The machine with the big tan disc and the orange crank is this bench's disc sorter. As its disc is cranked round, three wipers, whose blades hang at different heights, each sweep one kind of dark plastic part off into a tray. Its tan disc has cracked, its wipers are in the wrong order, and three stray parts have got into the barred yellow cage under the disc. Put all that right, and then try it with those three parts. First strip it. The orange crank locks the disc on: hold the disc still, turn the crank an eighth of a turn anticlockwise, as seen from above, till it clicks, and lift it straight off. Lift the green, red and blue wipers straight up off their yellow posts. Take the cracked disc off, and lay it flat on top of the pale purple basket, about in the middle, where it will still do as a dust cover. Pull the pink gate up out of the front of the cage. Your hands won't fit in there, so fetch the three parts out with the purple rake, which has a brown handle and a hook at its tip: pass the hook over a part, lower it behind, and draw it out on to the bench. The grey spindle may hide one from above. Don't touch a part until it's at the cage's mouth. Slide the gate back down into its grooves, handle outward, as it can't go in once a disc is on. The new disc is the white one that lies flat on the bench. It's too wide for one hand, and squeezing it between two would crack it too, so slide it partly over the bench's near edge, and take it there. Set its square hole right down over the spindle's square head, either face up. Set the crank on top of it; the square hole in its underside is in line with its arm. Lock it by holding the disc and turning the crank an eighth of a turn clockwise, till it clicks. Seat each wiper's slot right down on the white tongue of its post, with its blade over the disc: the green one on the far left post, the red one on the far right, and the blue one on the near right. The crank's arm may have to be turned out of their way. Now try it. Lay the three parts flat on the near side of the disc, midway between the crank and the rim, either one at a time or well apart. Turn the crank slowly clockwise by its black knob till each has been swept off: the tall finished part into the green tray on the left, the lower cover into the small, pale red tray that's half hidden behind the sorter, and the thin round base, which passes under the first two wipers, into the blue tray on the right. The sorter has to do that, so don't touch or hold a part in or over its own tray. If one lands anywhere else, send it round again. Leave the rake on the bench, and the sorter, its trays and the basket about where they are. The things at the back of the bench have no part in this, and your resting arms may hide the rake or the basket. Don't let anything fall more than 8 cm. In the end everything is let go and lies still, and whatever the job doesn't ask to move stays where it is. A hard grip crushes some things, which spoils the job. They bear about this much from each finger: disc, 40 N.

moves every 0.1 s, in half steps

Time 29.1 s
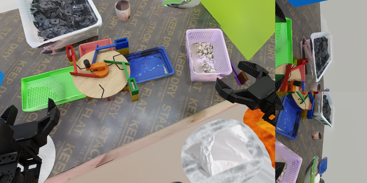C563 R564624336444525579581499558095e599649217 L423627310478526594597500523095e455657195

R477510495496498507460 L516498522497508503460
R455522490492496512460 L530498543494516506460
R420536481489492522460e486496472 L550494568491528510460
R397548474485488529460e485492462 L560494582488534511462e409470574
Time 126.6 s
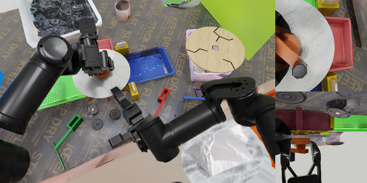C563 R475664337442500581500400500005e572619303 L461661357493593536598500519062e432596263

L498502499500514500460
L498502499500528500490
L498502499500536500490
L498502499499538502490
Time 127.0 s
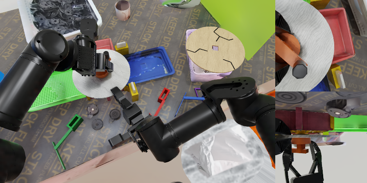C563 R475664337442500581500400500005e572619303 L461661357501593537600499501062e432593263

L500502500497538501490
L501502498497538501490
L501500498499538502490
L501500498501538503490
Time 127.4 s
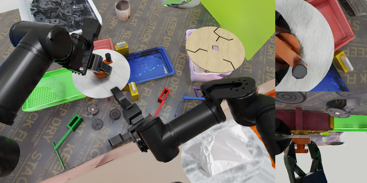C563 R475664337442500581500400500005e572619303 L462661357511593535596499472062e433586265

L499502497501538503490
L499502497499540502490
L499500497499538502490
L501500498499534502490
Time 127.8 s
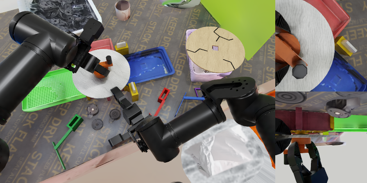C563 R475664337442500581500400500005e572619303 L462661356522593530583499444062e432581264

L500502500499520502490
hold
hold
hold
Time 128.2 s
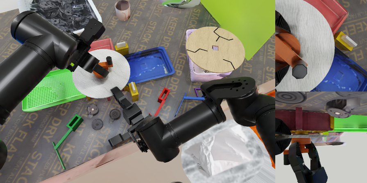C563 R475664337442500581500400500005e572619303 L462661356523593528579499439062e432580264

hold
R500500500500500500518
R500500500500500500518
R514498481500500500515
R527496460500500500506
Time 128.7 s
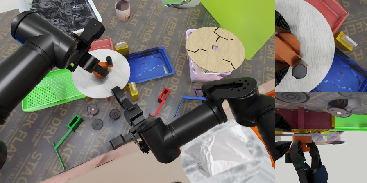C563 R477663335442499581500400499021e573620303 L462661356523593528579499439062e432580264

R527488456498500499540 L500500500502500501516
R520476462497498501540 L500500500502500501516
R509436480497498501540 L499476497500500500514
R502410492498500499525 L497452495500500500507
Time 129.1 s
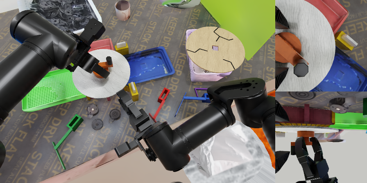C563 R481655329442501581498400500064e578619303 L461659356522593528579500439076e431579264

R506394508489502507514 L495428494
R519406514477504512506 L497420491
R531428527465508516500 L508434469505498497468
R538454533455508517500 L519452447506498495468e441502462
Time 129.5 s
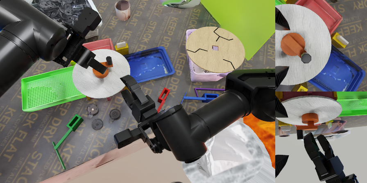C563 R486641333445516582506403522074e587612305 L461647351522593530580501440063e425573259

R543474537454510519500 L525464416508498494474e421524445
R541480536459510518500 L535466398511498491489
R542496532455510517500 L507476393511500491500
R545496531455512517500 L487486397511500491500
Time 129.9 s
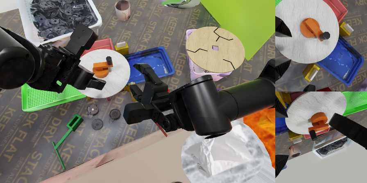C563 R495640340448538576519418554074e602605303 L464641331526589537582500442045e408579244

R548502526455512517500e569462480 L463500398511496491500
R550510522455512517500e569464474 L454508399513496492500
R553516517455512517500 L441532410513496493500
R553524506453512516500 L434552422511498493500
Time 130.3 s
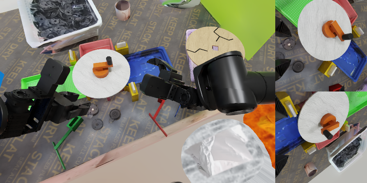C563 R506644342447557563533445577074e616599297 L453645312530583547583501445045e395585219

R556536495453512515500 L433570439506498494500
R557542487453512515500 L432580455506498495500
R559550479451512514500 L448570467
R559550479453512516500 L461554471501498498500
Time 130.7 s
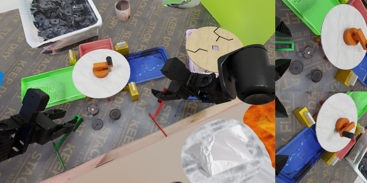C563 R517653338444570544543480588074e627594289 L440658305532580550584501446045e391589201

R552546481460510514500 L483524488
R547542484465510510500 L494510492
R525524489480506504500
R509510499
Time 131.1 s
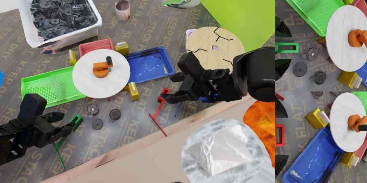C563 R524659336442574533549500587074e632592284 L438661304532580551584500446045e391589199

hold
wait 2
R484528505 L507524511
R471554512 L514548523
R477564505 L512560514
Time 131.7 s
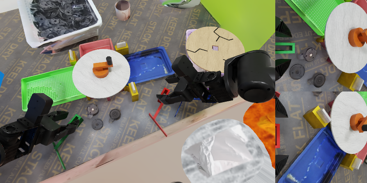C563 R521664337442574533549500587074e630595286 L440665306532580551584501446045e392591201

R486558504 L504556508
R494544500 L499544504
R499532497 L500534500
R500516500500500500460 L498518499500498500460
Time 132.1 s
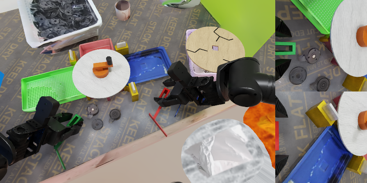C563 R520673338442574533549500587071e627600287 L441674308532580551584501446040e392594204

R499506497500500500460 L497508497498498499460
R499500497499500502460 L498502499498498499465
R501500498499500502460 L498502499500500500475
R501500498500500500460 L496502499500500500474
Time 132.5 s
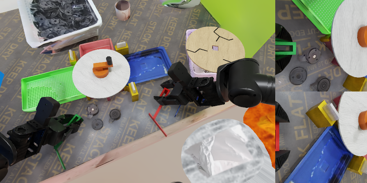C563 R519674338441574533549500587056e627600287 L441674308532580551584500446026e392595204

R500502500500500500460 L498502499500500500474
hold
hold
R497478501
R497456503
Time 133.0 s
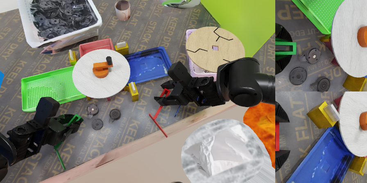C563 R520672337442575531549501587056e627599288 L441674308532580551584500446026e392595204

R477426533504510501490
R463412557504518501490
R448402570503520503490
R449400576504524501490
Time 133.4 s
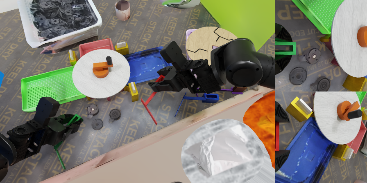C563 R514659345446576537558501581056e621599293 L441674308533580551584500446026e392595204

R446400577505526504490
R445404579505526504490e422506549
R444418585501528503490e407508548
R436428589501530504490
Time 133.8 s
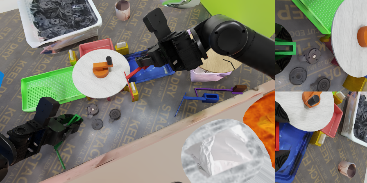C563 R503642360455575548573500568056e604600304 L441674308533580551584500446026e392595204

R434448595501534503490
R432464596502534501490
R430482595500534500490
R432490600501536503490
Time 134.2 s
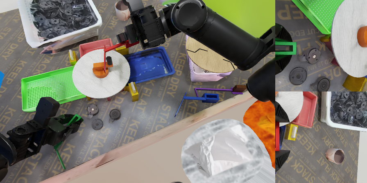C563 R487635383470575559589500546056e578597311 L441674308533580551584500446026e392595204

R443500587501532503490e380486502
R454508573500528500490e387482493
R471534545499518502490
R488554524500510500490
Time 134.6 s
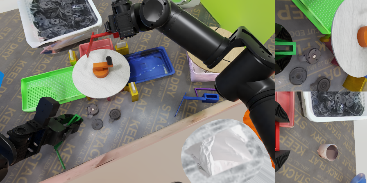C563 R479641395479574564595500531056e559596310 L441674308533580551584500446026e392595204

R503568509
R497558501
R499528502
R500506500
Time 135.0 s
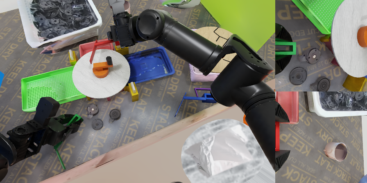C563 R479651395481575563596499529056e557599309 L441674308533580551584500446026e392595204

R497494501
R497494501
R499494504
R499492504
R499494502
R499496502
hold
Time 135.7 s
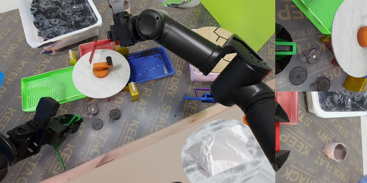C563 R479650395481575564596500529056e557600309 L441674308533580551584500446026e392595204

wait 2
R500502500
R498506499500498500490
R499516497
R501522498
R501526496
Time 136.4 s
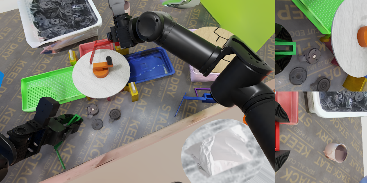C563 R479652396480574564595500530056e557600309 L441674308533580551584500446026e392595204

R501524496
R499518496
R499514497
R499514497
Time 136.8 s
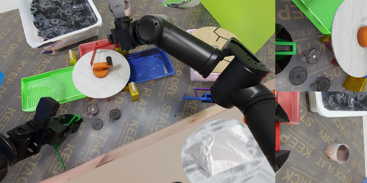C563 R478655396480574564595500530056e557601309 L441674308533580551584500446026e392595204

R499516496
R499516497
R499516497
R499516497
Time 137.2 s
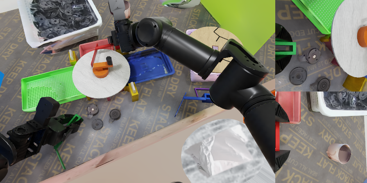C563 R478657396480574564595500530056e557602308 L441674308533580551584500446026e392595204

R499512497
R499508497
R499504497
R499504497e506496502
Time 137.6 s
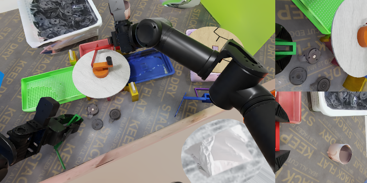C563 R478658396480574564595500530056e557602308 L441674308533580551584500446026e392595204

R499504497
hold
hold
hold
hold
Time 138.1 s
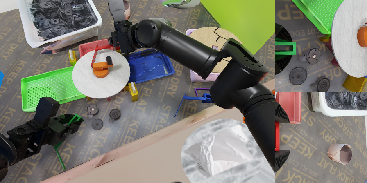C563 R478658395480574564595500530056e557602309 L441674308533580551584500446026e392594204

R501502498500500500518 L497478503500498500490
R501502498500500500518 L497456510500496500490
R501480498500500500516 L493432548502486501490
R503458497500498500508 L494416586504476501490
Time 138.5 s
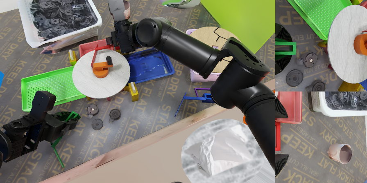C563 R479657395480575563595500530071e557601309 L439670309529581550587499451026e392593206

R512452481500492500473 L491410608506470500490
R525462460500488500472 L486410615506468500490
R543474430498478499477 L483420620506466500490
R552480408497470497491 L484426623506464500490
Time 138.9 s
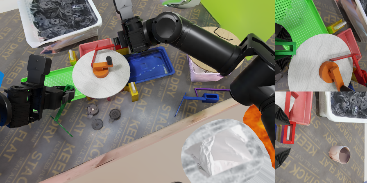C563 R486648384473576560591499542046e574602310 L435655333513581557597500477026e398592226

R566480405499468497500 L482442624504462499490
R568482404499466497500 L482450629504460499490e558504600
R580488412497466495500e610506472 L482466629504458499490e570506602
R585490416497466497500e606502464 L489478629503458497490
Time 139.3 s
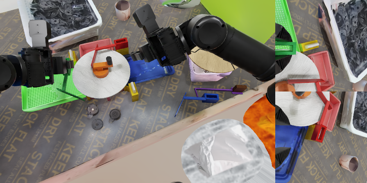C563 R501645365462578550578498563045e597602306 L430649358495581559600501507026e410592246

R593494427497466497500 L486486617503462497490
R599498433499466496500 L486480609505464497490
R602498436499466496500 L485494573502476501490
R603500434497466495500 L494506544502486501490
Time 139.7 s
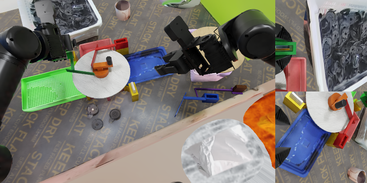C563 R522645351452580537559498581045e620596295 L428650376483581557596501528026e428590262

R602502436497466495500 L495502522503494499490
R604506437497466495500 L503492509
R608516444497468495500 L505486506
R611528449497468495500 L505486506
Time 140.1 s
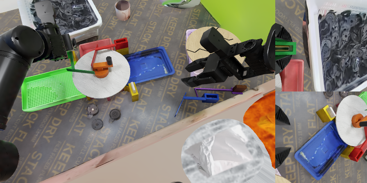C563 R543645340446581523536498593045e638582277 L427652377482581556596500530026e430590263

R612544458495470494500 L506486506
R611554466495472494500 L506486506
R611560474495476494500 L506488506
R611564481495478494500e503458476 L505490506
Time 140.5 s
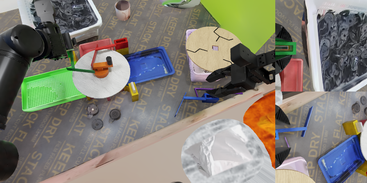C563 R565655334444582509514498599045e644570263 L427651378482580557596500529026e430589263

R588552488495482494500e498472493 L503494503
R570540491495488494500 L503498503
R533518496498494499500 L502500501
R515510499
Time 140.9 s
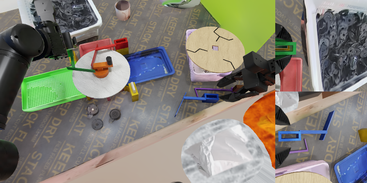C563 R576661332445584504507500600045e643567263 L428650378483580557596500529026e430589263

hold
hold
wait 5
L499504497500498500490
L497508495
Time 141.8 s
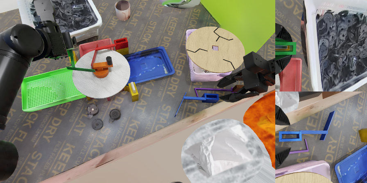C563 R576661332445584503507500600045e643567263 L427650378482580557595500530026e430589263

L499518496
L501522498
L501524498
L501524498
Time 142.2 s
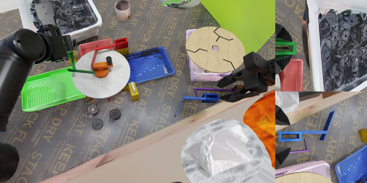C563 R576661332445584503507500600045e643567263 L427653378482580558595499530026e430591263

L501518498
L501516498
L500518500
L501516498
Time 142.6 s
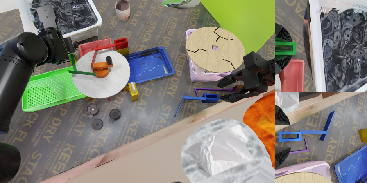C563 R576661332445584503506500600045e643567263 L427656378482580557595499530026e430592262

L501516498
L501518498
L501516498
L501510498
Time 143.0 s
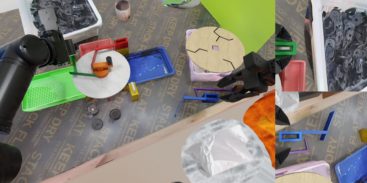C563 R576661332445584503506500600045e643567263 L427658377482580557595499530026e430593262

L500506500
L500506500
L500504500
hold
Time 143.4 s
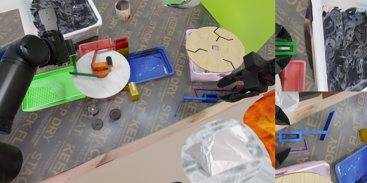C563 R576661332445584503506500600045e643567263 L427658378482580557595499530026e430593263

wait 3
R485526501 L501500498500500500519
R470552503500498500500 L501500498500500500519
R471560497 L501478498500500500517
R484554499 L499458497500500500508
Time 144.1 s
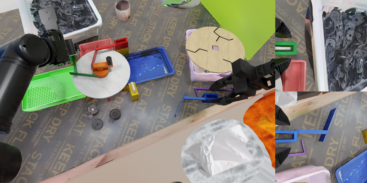C563 R571671332445584503505500600045e643574267 L427656377482580557595500530042e429592261

R496540501 L504448487505520497500
R500528500 L511456472509538497500
R501514503501500498460 L504468459511546497500
R500504500500498500460 L518478455511552497500
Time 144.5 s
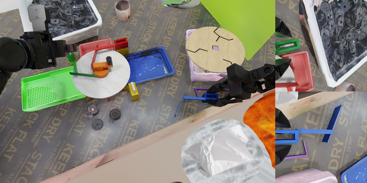C563 R571676332446584502505500600031e642578269 L430647372502576565600495502044e416589253

R499498502500500500464 L515482454513552498500
R499498502500500500474 L514482456513552498500
R499498502500500500474 L512482456511550497500
R499498502500500500474 L512482456511550497500
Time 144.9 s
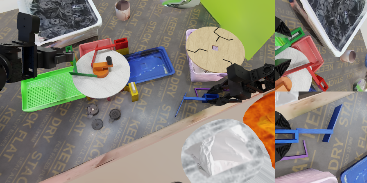C563 R571676332446584502505501600026e642578269 L433643363531569566593494463044e406587242

L512484456511550497500
L510486455511550497500
L510484455512550495500
L508484456512550495500e493516483
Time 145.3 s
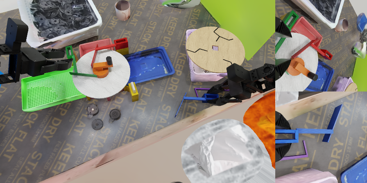C563 R571676332446584502505501600026e642578269 L437638354557561554571497429044e402587236

L502488461511542497500e498520493
L505490466509536497500
L500496481505520497500
L497504497
